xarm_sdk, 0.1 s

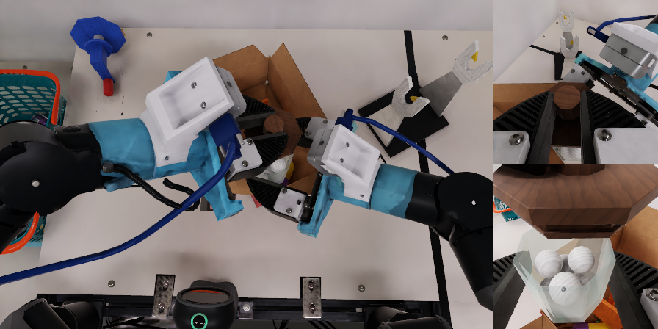R 254 -55 227, 34 85 -40, 92 -38 -2, 66. L 261 -52 321, 33 -80 -50, -92 -39 2, 21. Camera 110 -32 700, 27 1 -96, 1 -100 -1
right.set_servo_cartesian([254.0, -54.6, 227.1, -177.3, -66.2, 65.0])
right.set_gripper_position(601)
left.set_servo_cartesian([261.4, -52.5, 321.2, 177.7, -60.1, -64.8])
left.set_gripper_position(195)

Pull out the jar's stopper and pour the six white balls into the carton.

right.set_servo_cartesian([254.6, -55.3, 225.5, -176.2, -65.8, 63.6])
right.set_gripper_position(224)
left.set_servo_cartesian([257.3, -50.7, 329.8, 177.4, -59.6, -65.0])
left.set_gripper_position(0)
